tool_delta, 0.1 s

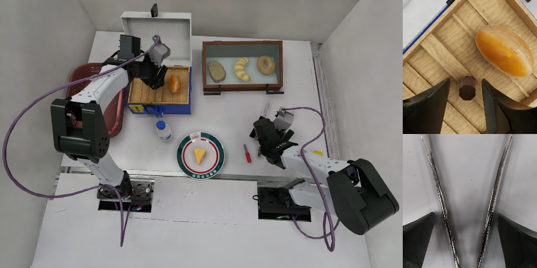R 297 819 272, 36 64 68, 88 1 -47, 86. L -162 719 474, 48 74 47, 71 0 -71, 41. Camera 839, 1 95 31, 100 -2 0

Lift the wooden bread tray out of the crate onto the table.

R502499500500501500501 L500500500500500500501
